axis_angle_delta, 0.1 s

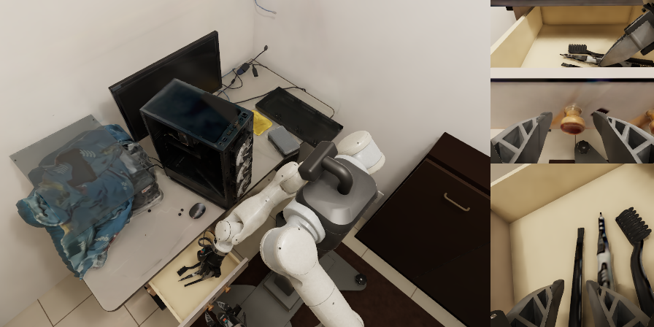R 243 344 -78, 5 69 -73, 87 -39 -31, 24. L 128 411 -61, 84 -7 -54, -8 -100 0, 42. Camera -70 463 1194, 35 -43 -83, -77 -64 1

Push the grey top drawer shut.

right position: -0.4 -1.8 3.9; rotation: 0.90 0.02 -0.44 2.2; gripper: 3.0
left position: 0.0 0.0 0.0; rotation: -0.50 -0.66 0.57 0.1; gripper: 4.2
